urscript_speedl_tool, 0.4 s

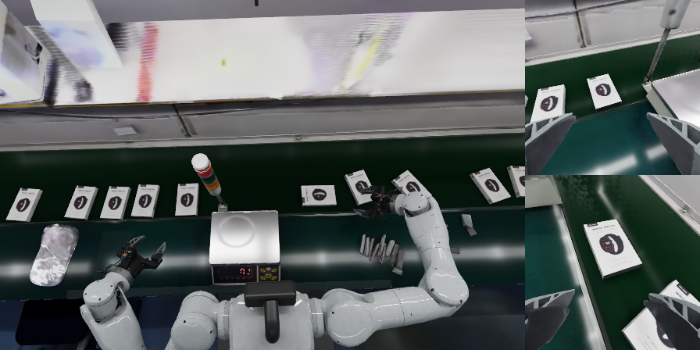R 406 1138 384, -60 73 33, 38 -10 92, 79. L -424 1017 190, 24 58 77, 95 0 -30, 79. Camera 1267, -1 91 41, 100 2 0

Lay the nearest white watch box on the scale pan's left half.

speedl(in_tool([0.009, 0.048, 0.139, 0.21, -0.21, -0.50]), a=5) # right
rq_move(0) # right
speedl(in_tool([0.000, 0.000, 0.000, 0.00, 0.00, 0.00]), a=5) # left
rq_move(0) # left
